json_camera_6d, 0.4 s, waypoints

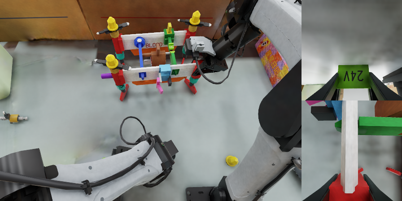R 152 -108 509, -50 38 78, -10 -92 38, 34. L -125 210 486, -60 30 75, -10 90 -43, 39. Camera 553, 0 -43 -90
{"right": {"position": [0.152, -0.108, 0.509], "rotation": [-0.861, -0.113, -0.495, -0.101, -0.917, 0.385], "gripper": 0.034}, "left": {"position": [-0.125, 0.210, 0.486], "rotation": [0.797, 0.330, 0.506, -0.096, 0.896, -0.434], "gripper": 0.039}}

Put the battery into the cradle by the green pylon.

{"right": {"position": [0.152, -0.108, 0.509], "rotation": [-0.861, -0.113, -0.495, -0.101, -0.917, 0.385], "gripper": 0.000}, "left": {"position": [-0.117, 0.201, 0.466], "rotation": [0.800, 0.324, 0.505, -0.089, 0.896, -0.434], "gripper": 0.000}}
